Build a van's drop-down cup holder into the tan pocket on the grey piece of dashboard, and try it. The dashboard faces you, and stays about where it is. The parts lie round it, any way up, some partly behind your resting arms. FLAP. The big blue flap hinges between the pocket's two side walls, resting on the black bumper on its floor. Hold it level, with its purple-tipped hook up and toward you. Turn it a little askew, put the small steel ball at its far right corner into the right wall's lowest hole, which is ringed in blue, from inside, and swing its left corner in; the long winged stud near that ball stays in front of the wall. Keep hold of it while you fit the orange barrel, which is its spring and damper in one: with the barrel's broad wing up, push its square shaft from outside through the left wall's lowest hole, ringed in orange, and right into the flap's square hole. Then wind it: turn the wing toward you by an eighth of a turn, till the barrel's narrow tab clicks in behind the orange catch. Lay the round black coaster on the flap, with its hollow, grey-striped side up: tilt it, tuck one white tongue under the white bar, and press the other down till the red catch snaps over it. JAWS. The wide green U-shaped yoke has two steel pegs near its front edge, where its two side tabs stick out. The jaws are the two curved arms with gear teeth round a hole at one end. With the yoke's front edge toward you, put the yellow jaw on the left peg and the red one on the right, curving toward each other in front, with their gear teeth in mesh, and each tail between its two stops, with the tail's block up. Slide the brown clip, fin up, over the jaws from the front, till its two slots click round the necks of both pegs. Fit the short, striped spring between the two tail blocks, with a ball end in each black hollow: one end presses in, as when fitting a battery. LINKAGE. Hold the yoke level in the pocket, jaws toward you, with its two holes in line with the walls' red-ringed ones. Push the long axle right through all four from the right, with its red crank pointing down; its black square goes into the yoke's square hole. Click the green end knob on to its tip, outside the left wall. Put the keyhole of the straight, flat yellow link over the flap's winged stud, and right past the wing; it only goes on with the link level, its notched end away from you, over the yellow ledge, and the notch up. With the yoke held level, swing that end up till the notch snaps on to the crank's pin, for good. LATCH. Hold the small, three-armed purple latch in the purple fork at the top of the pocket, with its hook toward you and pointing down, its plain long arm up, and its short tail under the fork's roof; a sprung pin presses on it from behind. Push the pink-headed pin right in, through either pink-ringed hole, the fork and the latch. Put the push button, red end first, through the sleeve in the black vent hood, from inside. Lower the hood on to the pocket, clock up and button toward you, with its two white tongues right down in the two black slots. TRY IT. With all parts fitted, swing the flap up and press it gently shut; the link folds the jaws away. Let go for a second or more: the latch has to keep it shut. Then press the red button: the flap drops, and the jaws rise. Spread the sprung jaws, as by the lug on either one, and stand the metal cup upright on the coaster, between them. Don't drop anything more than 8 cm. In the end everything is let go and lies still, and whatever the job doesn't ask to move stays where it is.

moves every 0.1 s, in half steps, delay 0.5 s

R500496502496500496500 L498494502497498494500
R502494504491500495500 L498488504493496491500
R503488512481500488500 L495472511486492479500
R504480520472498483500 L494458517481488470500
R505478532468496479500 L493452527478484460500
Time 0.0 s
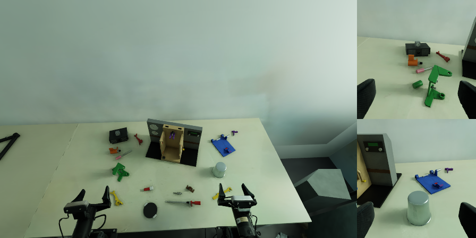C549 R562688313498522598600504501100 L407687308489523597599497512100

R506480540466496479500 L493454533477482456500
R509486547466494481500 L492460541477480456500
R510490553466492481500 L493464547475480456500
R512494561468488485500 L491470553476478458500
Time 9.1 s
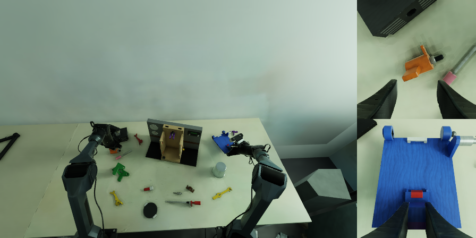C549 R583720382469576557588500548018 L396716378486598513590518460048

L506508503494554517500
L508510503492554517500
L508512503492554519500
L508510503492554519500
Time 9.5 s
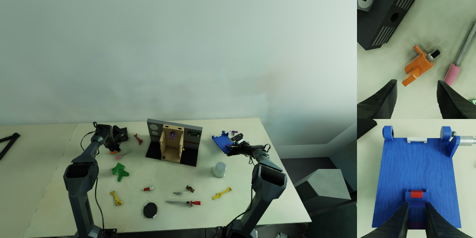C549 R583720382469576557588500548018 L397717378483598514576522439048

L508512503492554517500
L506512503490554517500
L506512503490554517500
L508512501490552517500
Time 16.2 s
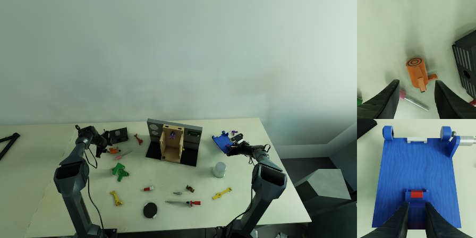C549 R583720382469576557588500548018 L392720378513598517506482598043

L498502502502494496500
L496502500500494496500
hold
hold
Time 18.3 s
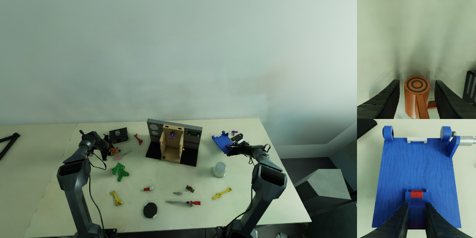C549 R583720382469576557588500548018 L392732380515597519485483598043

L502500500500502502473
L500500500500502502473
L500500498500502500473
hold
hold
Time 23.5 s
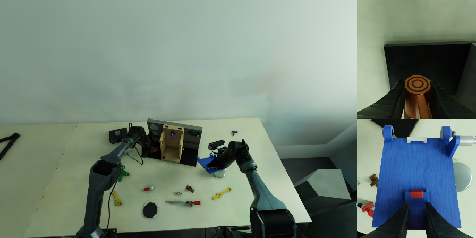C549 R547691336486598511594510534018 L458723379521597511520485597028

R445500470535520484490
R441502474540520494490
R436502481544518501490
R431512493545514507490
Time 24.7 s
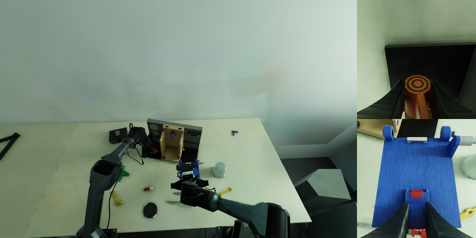C549 R511696320508585552599489502018 L458724379521597510521486597028

R441556536511494505490
R443548534509492505490
R451536531507494505490
R464524526506496503490
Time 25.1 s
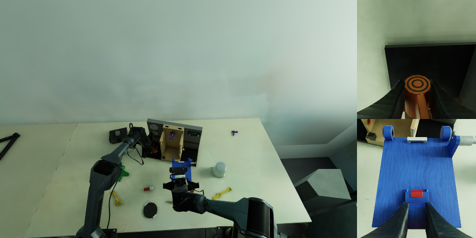C549 R503703324505580559600495499018 L458724379521597510521486597028

R472518525504496502490
R478516522
R480516522
R482514520504498500490
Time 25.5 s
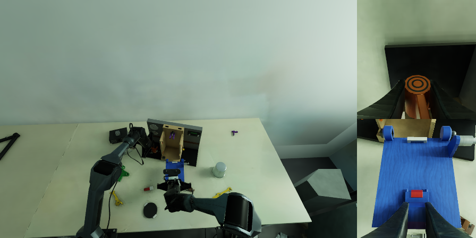C549 R493714328500578562600499502018 L458724379521597510521486597028

R484512520
R484512520504496502490
R486512520
R486512520
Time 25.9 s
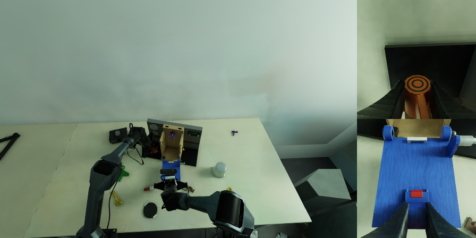C549 R490717329498578562600500503018 L458724379521597510521486597028

R490508517
R493504515
R495500515
R497500514
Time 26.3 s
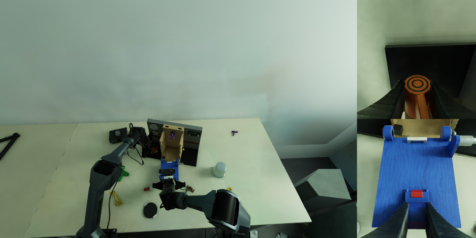C549 R488719330496578562600502504018 L458724379521597510521486597028

R497500514
R497500512
R497500510
R499498506
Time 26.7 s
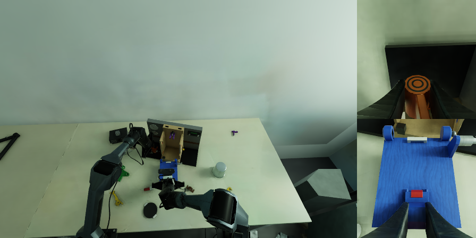C549 R487720331496578562600502504018 L458724379521597510521486597028

R500498504
hold
hold
hold
hold
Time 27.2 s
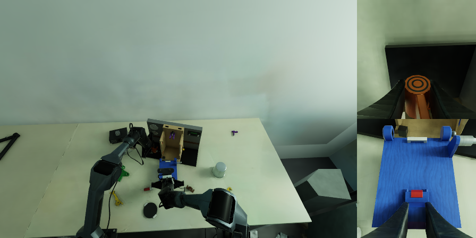C549 R486720332496578563600502505018 L458724379521597510521486597028

hold
hold
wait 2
R503502506 L504500500
R503502512 L510498497
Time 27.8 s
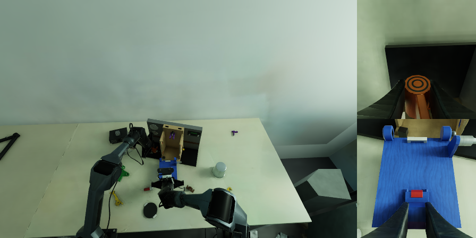C549 R486720333496577563600501505018 L458724379521597510521486597028

R504504522 L514498495500498498490
R502504524 L516498494
R500504520 L514498495
R498504516 L512494499
R499502514 L510494499
R499502514 L506492501
R501504514 L504492504
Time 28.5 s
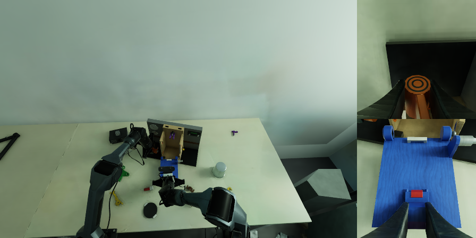C549 R488720336498577564600501503018 L459725377520597509520487597028

R501504514 L505492506
R501504510 L505490506
R498502504 L505490506
R496500500 L503492506
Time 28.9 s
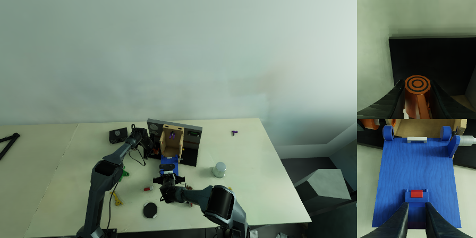C549 R488721338497577564600501504018 L461725377520598508520488597028

R496500498 L503492506
R496500498 L502492504
R496500498 L502494504
R496500498 L502496502
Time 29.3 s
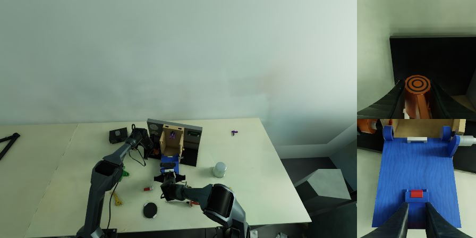C549 R489721340497577563600501503018 L461725376520598508520488597028

R496500498
R496500498
R496500498
hold
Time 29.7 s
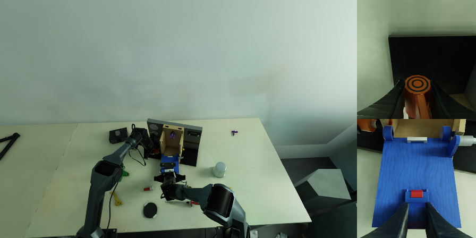C549 R489721340497577563600501503018 L461725377521597509520487597028

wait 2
R500500498
R502500498
R508500497
R514500497
R518498496
R521498494
R518498498500508500490
R512498501500512502490
R504498504500516500490
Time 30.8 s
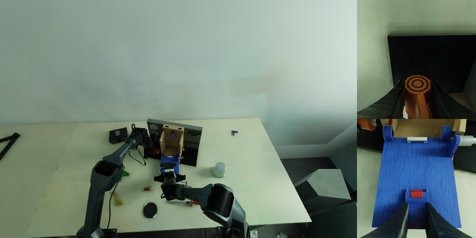C549 R489722340496578563600501505018 L461724377521597509520487597028

R500498504500520500490
R498498504500522498490
R498502504502520498490
R499502508502520496490
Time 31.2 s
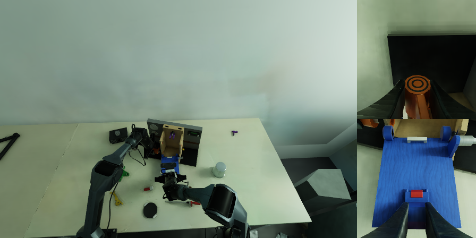C549 R489721340494578563600501507018 L461724377521597509520487597028

R501500510502520496490
R501498514502522498490
R500500518502522498490
R502500520502520496490
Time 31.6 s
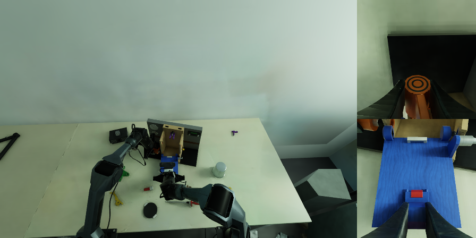C549 R487721340497578562600503501018 L461724377521597509520487597028

R502500524502520496490
R500500500500500500490
R500500500500500500490
hold
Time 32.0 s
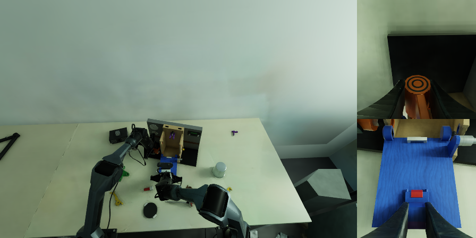C549 R485721339502578562600502495018 L461724377521597509520487597028

R504500504
R502500504
R504500504500498500490
R509500505500496500490
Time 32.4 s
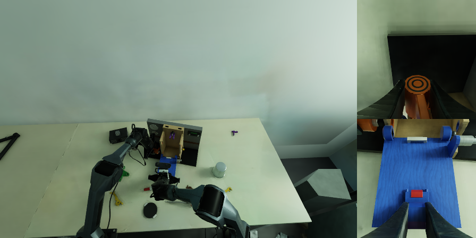C549 R483721339505578562600501490018 L461724377521597509520487597028

R517500506502492500490
R521500508502488500490
R523500508502488500490
R523500508502488502490
R523500506502488502490
R523500506502490502490
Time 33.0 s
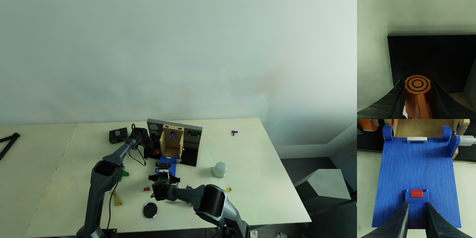C549 R484721339504579562600501492018 L461724377521597509520487597028

R517500504
R512498503
R510498501
R508498501
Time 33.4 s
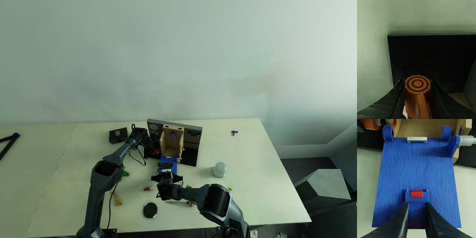C549 R486721340498578562600502501018 L461724377521597509520487597028

R508498501
R508498501
R508498501
R508498501
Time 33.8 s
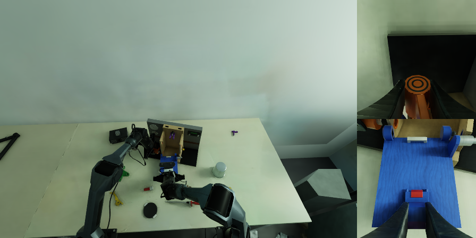C549 R487721340494578562600502506018 L461724377521597509520487597028

R508498501
R508498501
R506498501
R504498502
R504498502
R504498502
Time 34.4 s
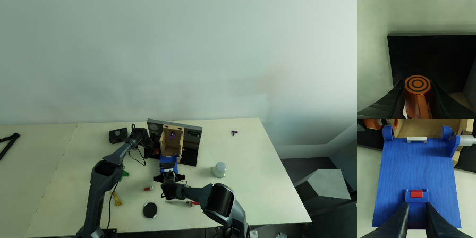C549 R487721340494578562600503506018 L461724377521597509520487597028

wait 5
R504498500
R506496499502502498490
R506496499
hold
hold
